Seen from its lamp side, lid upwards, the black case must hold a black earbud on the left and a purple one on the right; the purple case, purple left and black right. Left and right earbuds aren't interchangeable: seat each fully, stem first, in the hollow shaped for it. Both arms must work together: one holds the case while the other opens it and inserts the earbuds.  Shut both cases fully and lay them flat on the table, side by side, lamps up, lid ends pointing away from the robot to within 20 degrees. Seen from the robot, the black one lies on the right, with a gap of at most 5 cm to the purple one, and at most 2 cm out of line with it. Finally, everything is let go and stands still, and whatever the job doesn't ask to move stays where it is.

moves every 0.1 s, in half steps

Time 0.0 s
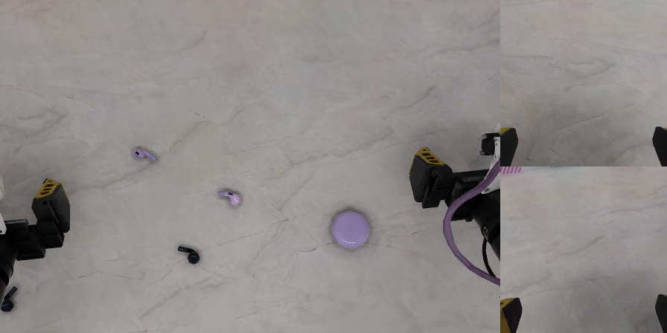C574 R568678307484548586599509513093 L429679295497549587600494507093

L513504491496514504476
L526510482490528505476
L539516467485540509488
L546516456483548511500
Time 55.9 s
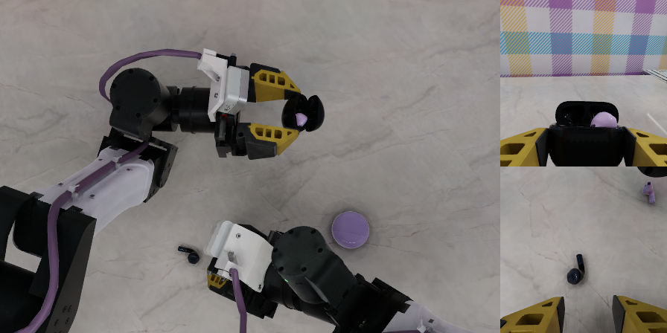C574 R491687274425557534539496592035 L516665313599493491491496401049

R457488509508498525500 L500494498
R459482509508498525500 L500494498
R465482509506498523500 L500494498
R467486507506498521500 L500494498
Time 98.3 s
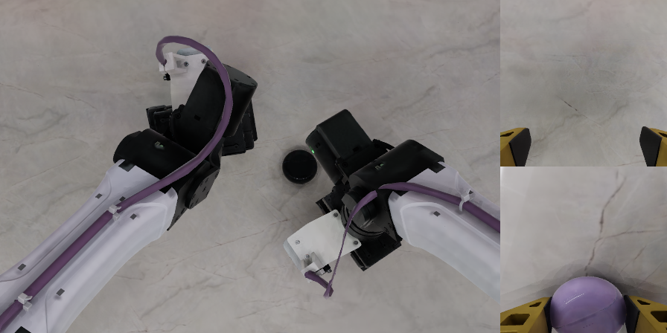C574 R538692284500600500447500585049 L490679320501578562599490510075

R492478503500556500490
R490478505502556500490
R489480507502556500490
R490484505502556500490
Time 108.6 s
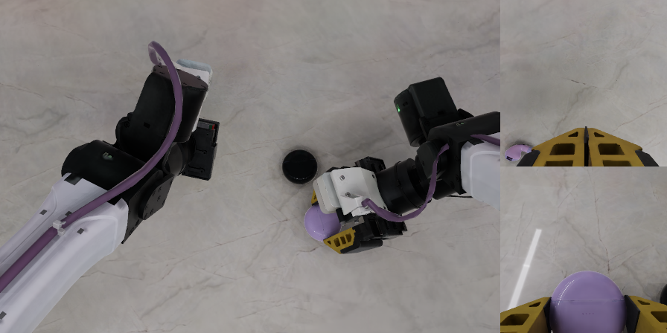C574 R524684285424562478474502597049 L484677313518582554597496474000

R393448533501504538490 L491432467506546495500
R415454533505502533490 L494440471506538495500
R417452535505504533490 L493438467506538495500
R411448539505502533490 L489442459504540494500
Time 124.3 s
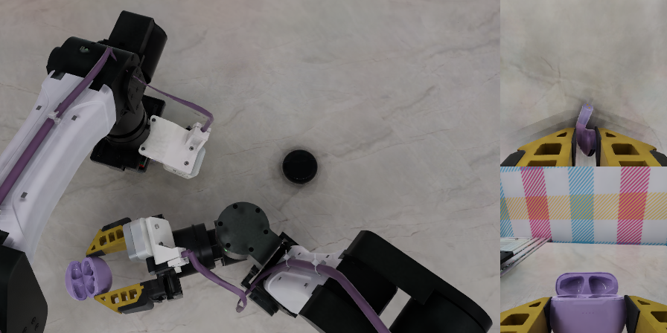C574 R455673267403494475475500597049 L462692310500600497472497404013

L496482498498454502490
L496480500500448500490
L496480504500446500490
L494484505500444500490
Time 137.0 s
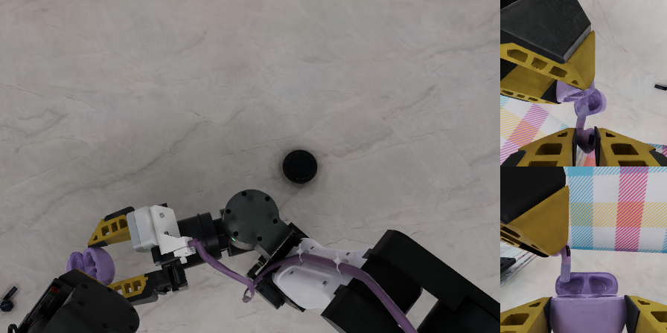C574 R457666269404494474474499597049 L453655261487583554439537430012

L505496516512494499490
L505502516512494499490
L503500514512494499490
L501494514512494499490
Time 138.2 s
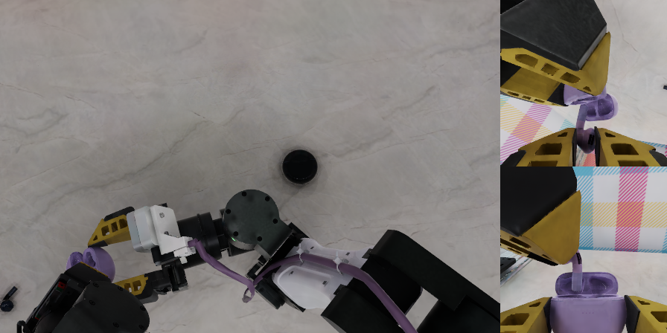C574 R457666269404494474474499597049 L454656263486580558440540431012

hold
hold
hold
L498502496
L498504496
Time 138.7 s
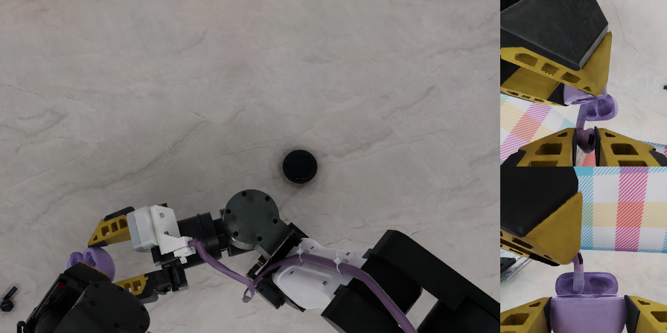C574 R457666269404494474474499597049 L453656263486580558440540430012

L500510496
L504510498
L508508499
L510506501
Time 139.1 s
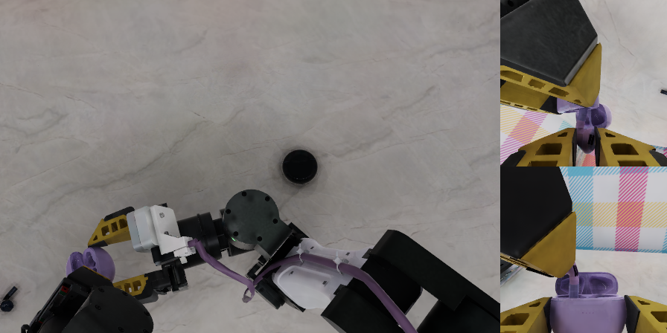C574 R457666269404494474474499597049 L454658263486580558440540431012

L506502502
L504502502
hold
hold
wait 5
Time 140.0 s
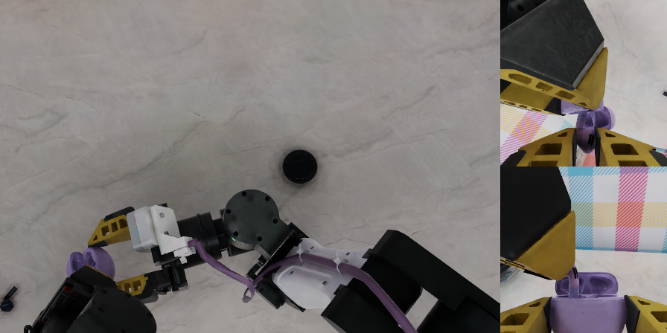C574 R457666269404494474474499597049 L455658263486580559440541431012

hold
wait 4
L504498500
L508498503500502494490
L513496507503502490490
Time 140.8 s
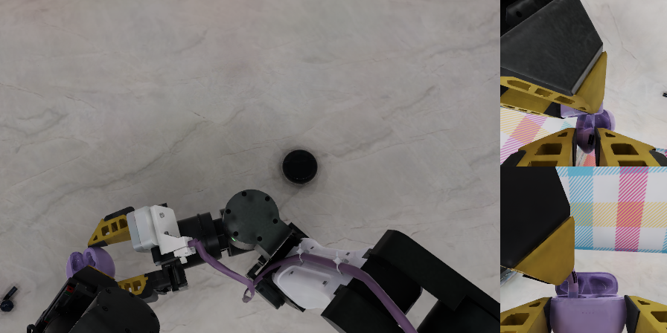C574 R457666269404494474474499597049 L455659263486580559440541431012

L513494511503502484490
L511494513504502478490
L513492513506502474490
L515488513506504472490
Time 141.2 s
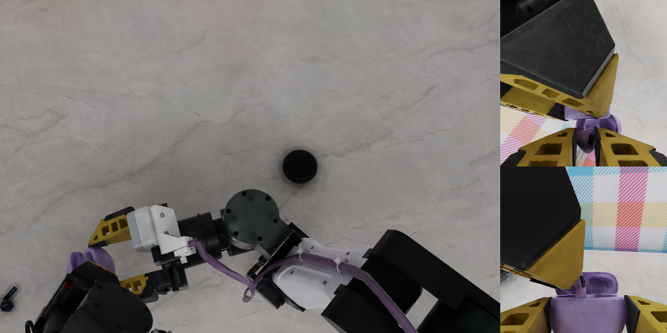C574 R457666269404494474474499597049 L455659264489579560443544431012

L509486509506504474490
L503486510506502476490
L505488508506504480490
L507488507505504486490
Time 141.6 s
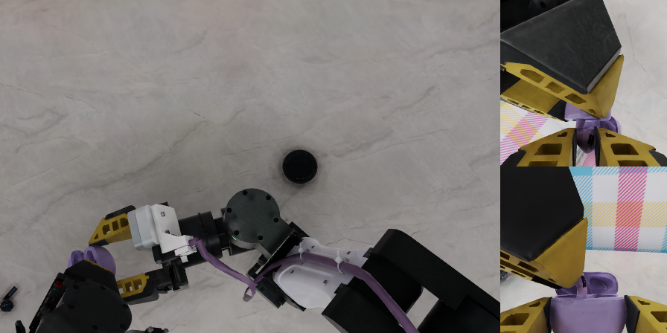C574 R458666269404494474474499597049 L455660265495580560448550431012

L507490507505504490490
L508492505505504492490
L508494503505504492490
L508498501503504492490
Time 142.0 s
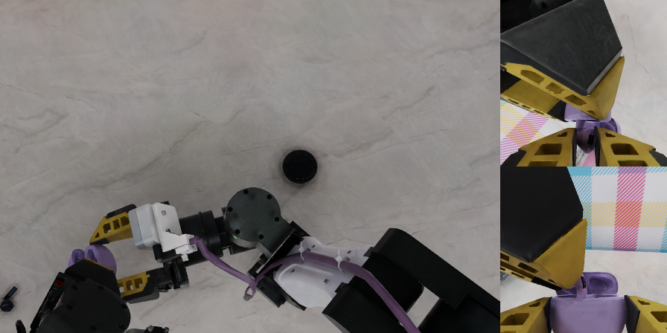C574 R458666269403494475475499597049 L455660265496579561448551431012

L506500497502504494490
L506504495500504494490
L505504492500504494490
R498496498 L505504492500504496490
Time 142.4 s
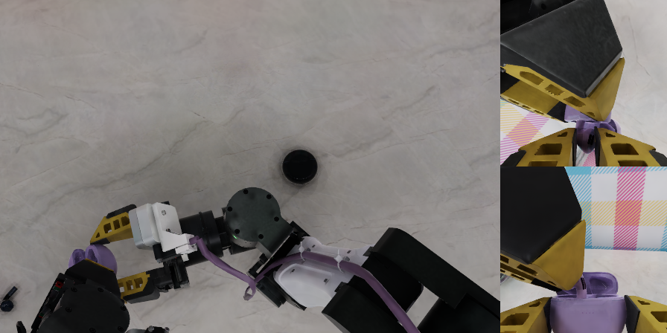C574 R458667269403494475475499597049 L455661265497578562449552432012

R498496498 L503502492
R498496498 L503500492
R500496498 L503500492
R500496498 L503500492
R498496498 L503500492
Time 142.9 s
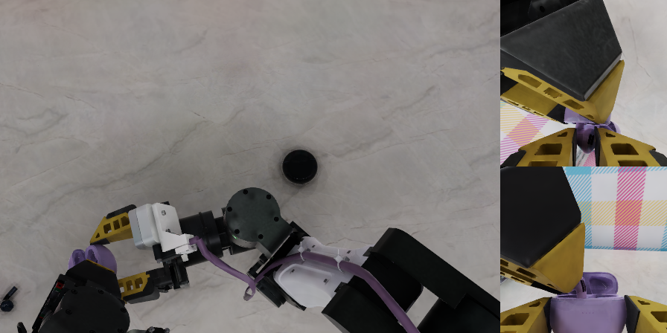C574 R458667269403494475475499597049 L455661265497578562449553432012

R500496498 L503500492
R500496500 L502498494
R500496502 L502498496
L502498496
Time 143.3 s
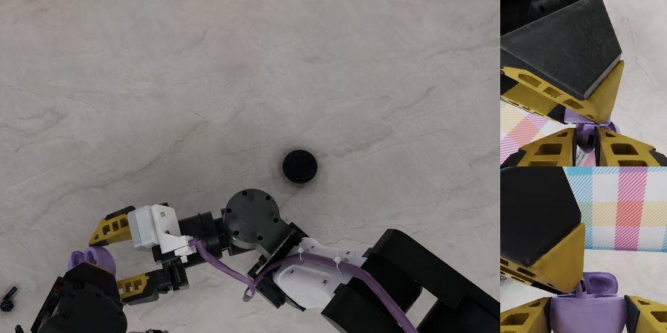C574 R457666269404494474474499597049 L455661264498578563449553432012

hold
hold
L502500498498502500514
L502500498498502500510
L502500498498502500508
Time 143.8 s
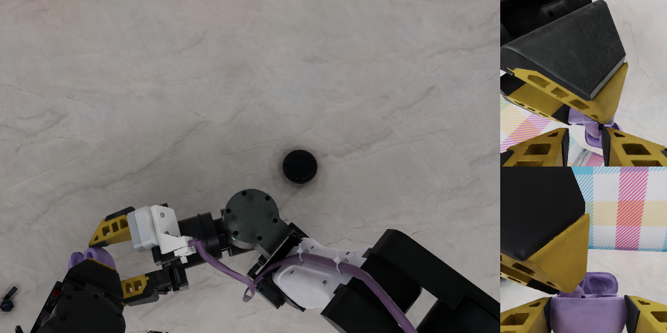C574 R457667269404494474474499597049 L456661264500578562449554433023

R502496504 L496502500
R502496504 L496502502
R502496504 L496500502
R500496502 L494500502
L492498501
L490492499
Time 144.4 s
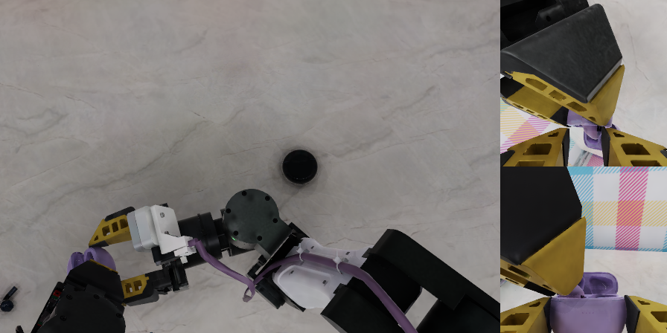C574 R457667269404494474474499597049 L456661264500578562449553433022

L490486499
L486478497
L482472499
L475470492500494498500
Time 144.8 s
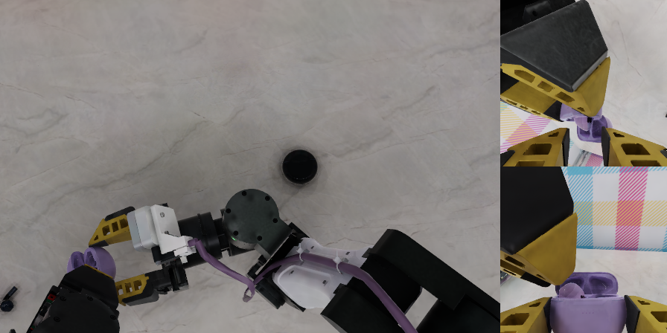C574 R457667269404494474474499597049 L455660262500580560447551432022

L473468486498490496500
L479466484493478487500
L483468487490466481500
L484474495486454473500
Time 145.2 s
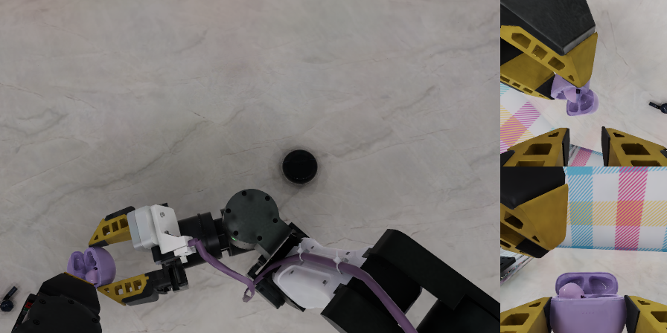C574 R457667269404494474474499597049 L451656259497583556454549425022

L482484497484448471500
L478500500482444470514
L478506500484444471514
L476512504486444473507
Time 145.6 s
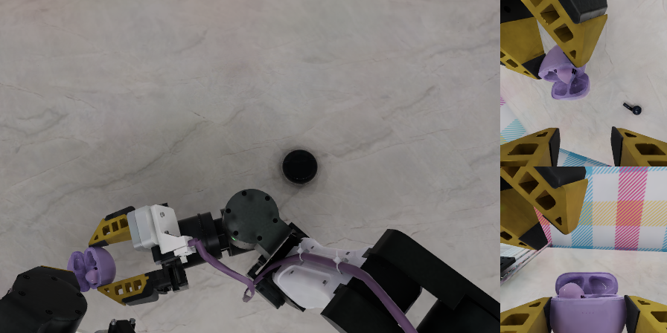C574 R457667269404494474474499597049 L447656258493588547479545413036

L473516506486444473500
R529486494500498500490 L475518510488446473500
R555474490502496502490 L475518510490448475500
R565472485502494502490 L483514511494458477500
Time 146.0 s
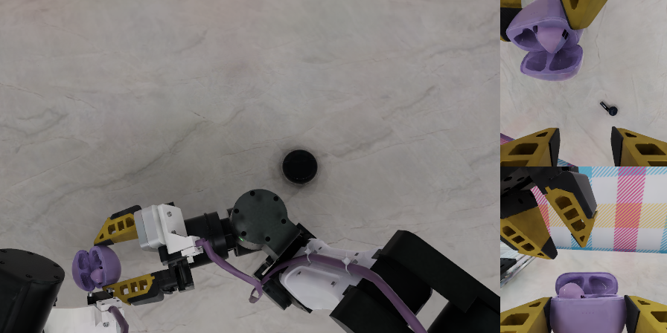C574 R461664269403493475476498597049 L443660258491592538506539408036

R578470484500492500490 L483518511494460479500
R582478477498490498490 L481522512494458479500
R577488470496490496490 L481524510493462483500
R579484470494494496490 L479530508493460483500
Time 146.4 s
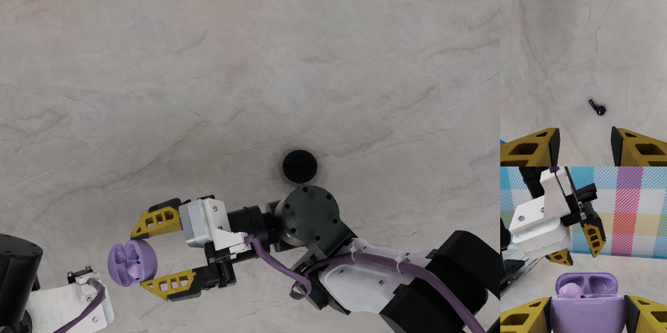C574 R472658269403492476476496597049 L439663258491594532524533409036

R581482471494498496490 L477536508491458483500
R571486472493500493490 L479534506493462483500
R521496460494496496490 L477542506491460483500
R475514444494490496490 L479544506491458483500
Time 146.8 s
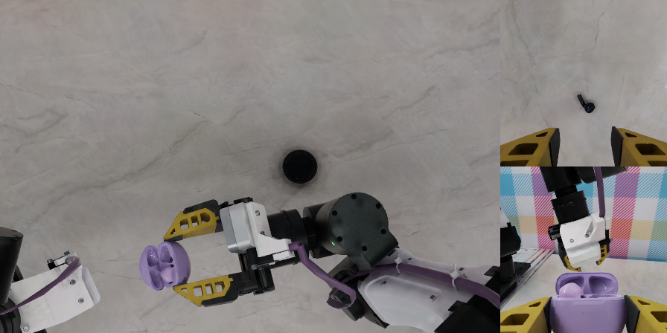C574 R480652267403491478478495597049 L436667257491596525542526413036

R461530443493490493490 L481540510495462486500
R469532457491494493490 L481542510493458485500
R487534487491500491490 L477544510493452483500
R498534502491502491490 L473550510491446483500
